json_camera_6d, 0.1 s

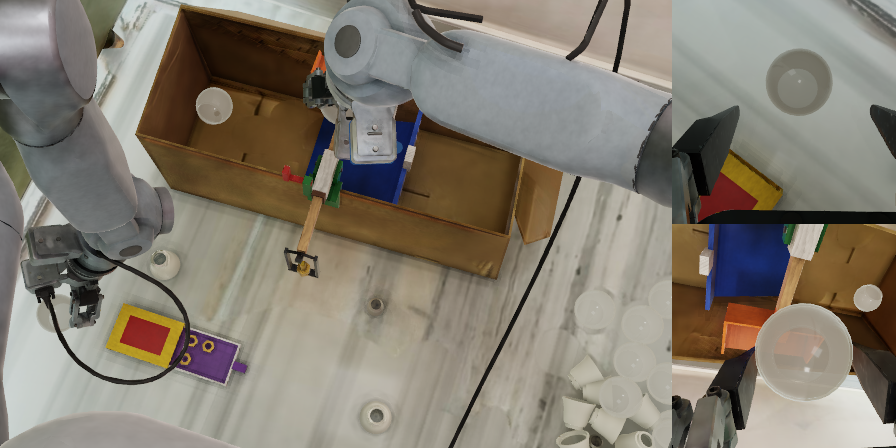R 9 -152 967, -11 -2 99, -99 2 -11, 59. L -394 109 1151, -48 41 78, -32 -90 29, 83. Camera 1211, 0 -30 -95
{"right": {"position": [0.009, -0.152, 0.967], "rotation": [0.021, 1.000, 0.024, -0.994, 0.023, -0.106], "gripper": 0.059}, "left": {"position": [-0.394, 0.109, 1.151], "rotation": [-0.821, 0.110, -0.561, -0.316, -0.905, 0.286], "gripper": 0.083}}

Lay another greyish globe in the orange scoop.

{"right": {"position": [0.029, -0.203, 1.005], "rotation": [0.109, 0.987, 0.121, -0.989, 0.120, -0.090], "gripper": 0.054}, "left": {"position": [-0.394, 0.109, 1.151], "rotation": [-0.821, 0.110, -0.560, -0.316, -0.905, 0.285], "gripper": 0.084}}
